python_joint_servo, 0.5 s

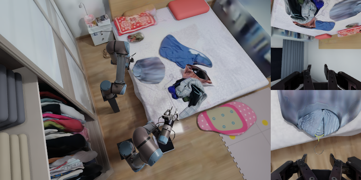R joints 152 -145 -116 -10 90 256, -356 -708 125, 0 0 -100, 23 97 0, 67. L joints -251 -108 -136 58 116 -2, -524 157 665, -70 -71 -7, 71 -71 0, 39. Camera -74 370 1977, -13 -36 -93, -94 34 0
right.servo_j([2.657, -2.524, -2.026, -0.169, 1.563, 4.476])
right.gripper.move(0.067)
left.servo_j([-4.382, -1.877, -2.375, 1.018, 2.032, -0.027])
left.gripper.move(0.039)

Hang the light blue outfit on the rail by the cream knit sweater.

right.servo_j([2.661, -2.597, -2.001, -0.120, 1.563, 4.479])
right.gripper.move(0.068)
